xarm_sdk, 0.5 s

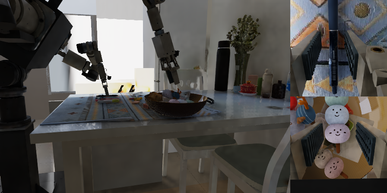R 548 -259 149, 34 3 -94, 9 -100 0, 36. L 298 280 23, 19 0 -98, 0 -100 0, 26. Camera 273 -960 214, 22 96 -17, 98 -22 0
right.set_servo_cartesian([548.5, -258.9, 149.1, 179.7, -19.8, 5.3])
right.set_gripper_position(410)
left.set_servo_cartesian([297.6, 280.3, 22.6, 179.9, -11.2, 0.1])
left.set_gripper_position(288)

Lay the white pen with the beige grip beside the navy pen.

right.set_servo_cartesian([548.4, -259.1, 148.9, 179.7, -19.7, 5.3])
right.set_gripper_position(404)
left.set_servo_cartesian([303.9, 279.9, 50.6, 179.8, -11.3, 0.1])
left.set_gripper_position(294)
